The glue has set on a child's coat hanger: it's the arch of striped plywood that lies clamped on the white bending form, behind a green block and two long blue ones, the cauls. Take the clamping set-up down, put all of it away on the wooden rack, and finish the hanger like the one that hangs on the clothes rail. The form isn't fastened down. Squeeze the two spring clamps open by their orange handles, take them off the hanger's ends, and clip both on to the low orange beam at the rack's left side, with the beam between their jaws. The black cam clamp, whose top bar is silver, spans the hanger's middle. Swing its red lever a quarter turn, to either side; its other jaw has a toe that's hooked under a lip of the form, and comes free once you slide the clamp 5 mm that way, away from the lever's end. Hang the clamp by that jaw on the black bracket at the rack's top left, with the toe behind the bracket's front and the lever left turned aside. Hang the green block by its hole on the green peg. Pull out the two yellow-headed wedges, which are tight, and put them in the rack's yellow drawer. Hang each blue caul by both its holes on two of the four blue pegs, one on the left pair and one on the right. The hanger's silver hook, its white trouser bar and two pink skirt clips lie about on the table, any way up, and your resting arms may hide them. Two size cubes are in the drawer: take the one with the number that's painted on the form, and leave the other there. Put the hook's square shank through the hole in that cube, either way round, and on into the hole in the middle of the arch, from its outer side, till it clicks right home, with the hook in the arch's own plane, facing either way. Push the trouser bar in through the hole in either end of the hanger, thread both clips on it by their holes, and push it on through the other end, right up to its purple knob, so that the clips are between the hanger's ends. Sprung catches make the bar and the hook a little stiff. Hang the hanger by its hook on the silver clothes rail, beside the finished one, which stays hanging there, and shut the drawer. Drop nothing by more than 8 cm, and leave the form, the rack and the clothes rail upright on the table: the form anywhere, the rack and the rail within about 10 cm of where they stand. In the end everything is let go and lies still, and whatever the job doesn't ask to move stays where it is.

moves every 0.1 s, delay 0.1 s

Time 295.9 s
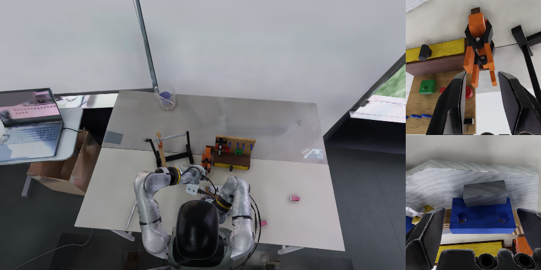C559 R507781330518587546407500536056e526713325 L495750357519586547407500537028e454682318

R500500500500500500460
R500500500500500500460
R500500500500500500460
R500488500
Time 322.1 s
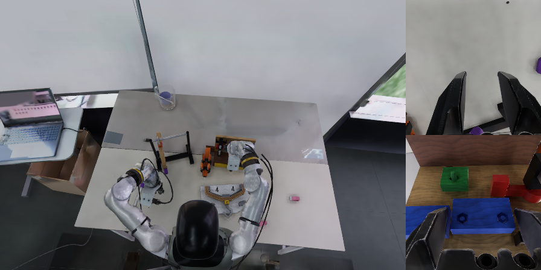C559 R531748383506587550401500512063e540696321 L443767335502600494404503527028e428692310

R497489491500500502460 L461512481487499504500e491516499
R496496490499500502460 L462510483488499504500
R498500490500501501460 L463508486489500505500
R498503493500500501460 L462509484489499505500
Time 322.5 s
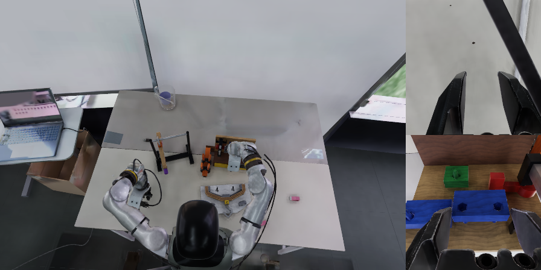C559 R530746379505587550401499512056e543693319 L428772328498597478403503524028e426698311

R498506496500500501460 L461510483488499505500
R499507498 L461510483488499504500
R499507498 L472506488491500504500
R499511498 L484503494496500503500
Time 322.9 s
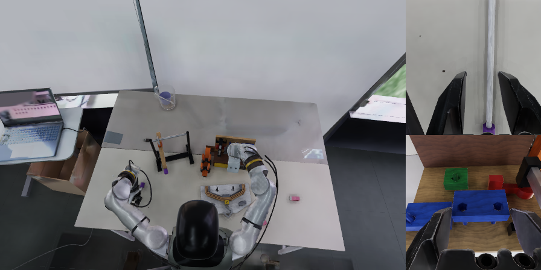C559 R530746379505586551401498513056e545693318 L418775324495594467403502523028e426701312

R500515497 L494501496
R500515497 L497501496
R500514496 L497501496
R500514500496500500490 L497501496
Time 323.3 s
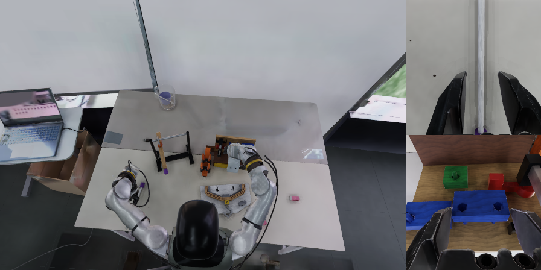C559 R530746380505585553401498513056e544693319 L417775324494594467403502523028e426701312

R501514505496500500490 L497501497
R503513508496500500490 L498501498
R503515507496499501490
R503516501495499500490
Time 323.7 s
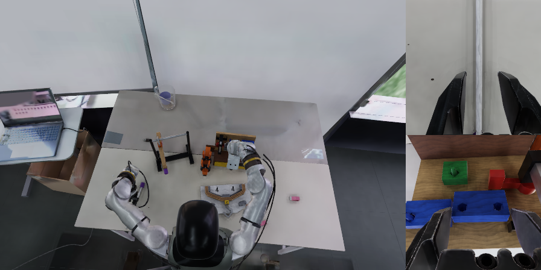C559 R530745385506584554401498514056e541695320 L417775324493594466403501523028e426701312

R502517496494499500490
R500516488494499500490
R499514485495499500490
R498513483495499500490
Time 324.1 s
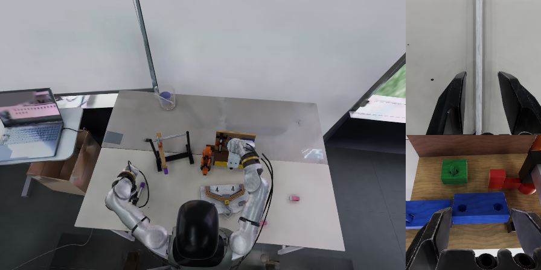C559 R530745384505585553401498513056e540695321 L416775324493594466403501523028e426701312

R498511485495500500490
R499510487496500500490
R499508488497500500490
R499506489
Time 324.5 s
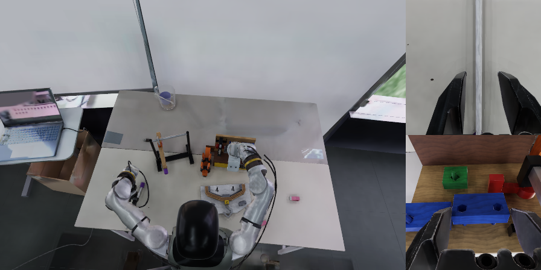C559 R530746380505586551401498512056e544694319 L416775324493594466403501523028e426701312

R499505492
R499505493
R500504496
R500504496
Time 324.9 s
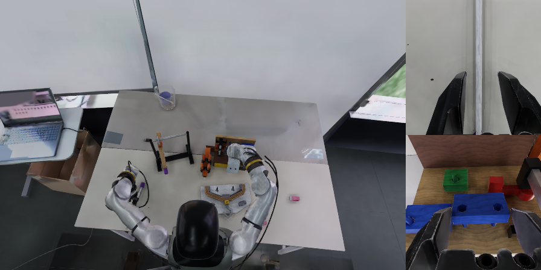C559 R529746379505585552401499513056e545693318 L416775324493594466403501523028e426701312

R500504496
R500504496
R500504497
R500503498
R500503498
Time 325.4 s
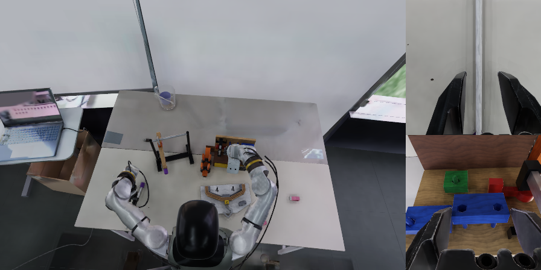C559 R529747379505586551401498513056e545693318 L416775324493594466403501523028e426702313

R500503499 L502508502
R500502499 L504515503
R500502499 L505516504
R500502499 L504513505
R500502499 L503512504
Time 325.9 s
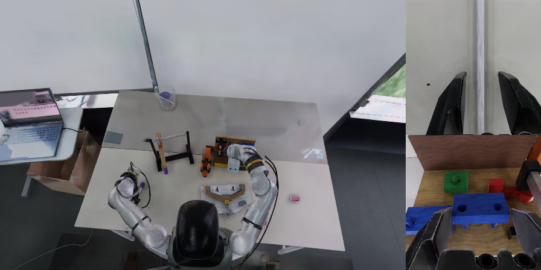C559 R529747379505586551401498513056e545693318 L417781324492593465403501523028e427705315

R500502499 L502511503
R500502499 L502506503
R500502499 L502505503
R500502499 L502506502
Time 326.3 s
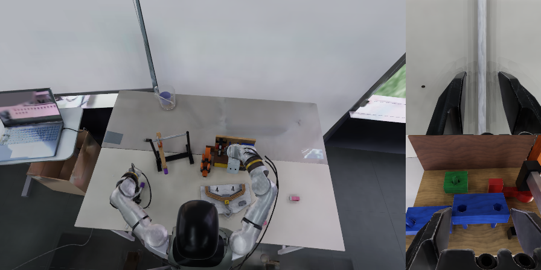C559 R529747379505586551401498513056e545693318 L417783324493593465403501523028e428708315

R500502499 L502508502
R500502499 L502508502
R500502499 L502506502
R500502499 L501502502
